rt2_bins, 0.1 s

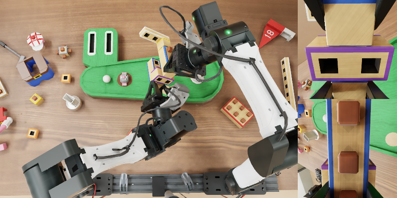R 322 -38 221, 1 58 -81, -4 -81 -58, 31. L 296 1 168, 97 12 -23, -4 -81 -59, 32. Camera 32 22 907, 28 1 -96, -1 -100 -1

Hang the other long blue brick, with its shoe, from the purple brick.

0 134 124 139 130 117 124 208 127 136 114 139 133 132 208
